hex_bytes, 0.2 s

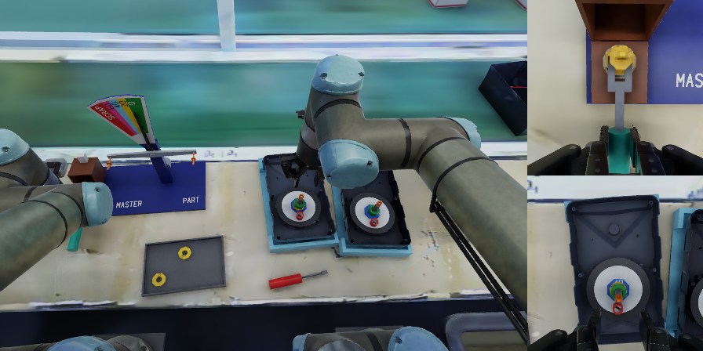R 123 623 375, 0 100 0, 100 0 2, 43. L -445 753 319, 0 100 0, 100 0 9, 23. Camera 799, 3 85 53, 100 -4 0

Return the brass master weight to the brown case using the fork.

8008008008008008008407467FD804800800800FF9
